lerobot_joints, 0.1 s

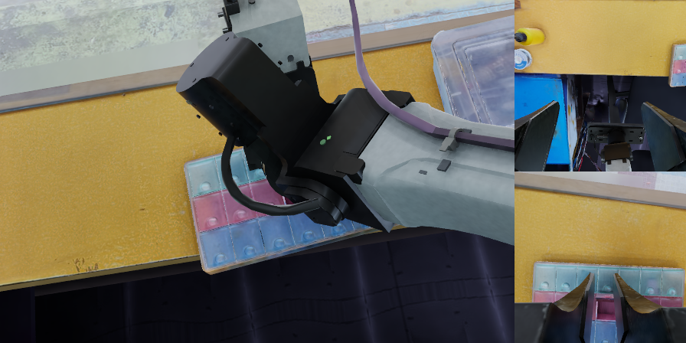R joints 47 94 57 -12 28 29, 319 2 93, 74 11 -67, 14 -99 -2, 20. L joints 12 86 111 -86 4 11, 280 303 316, 49 3 -87, 1 -100 -3, 87. Camera 3 -7 712, 39 5 -92, -13 -99 -10
{"right_j1.pos": 47.4, "right_j2.pos": 94.0, "right_j3.pos": 57.5, "right_j4.pos": -12.0, "right_j5.pos": 27.6, "right_j6.pos": 29.4, "right_grip.pos": 23, "left_j1.pos": 12.1, "left_j2.pos": 85.7, "left_j3.pos": 111.1, "left_j4.pos": -86.3, "left_j5.pos": 4.4, "left_j6.pos": 10.8, "left_grip.pos": 100}

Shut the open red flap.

{"right_j1.pos": 48.1, "right_j2.pos": 96.3, "right_j3.pos": 56.0, "right_j4.pos": -9.9, "right_j5.pos": 29.8, "right_j6.pos": 30.5, "right_grip.pos": 24, "left_j1.pos": 12.1, "left_j2.pos": 85.7, "left_j3.pos": 111.1, "left_j4.pos": -86.3, "left_j5.pos": 4.4, "left_j6.pos": 10.8, "left_grip.pos": 100}
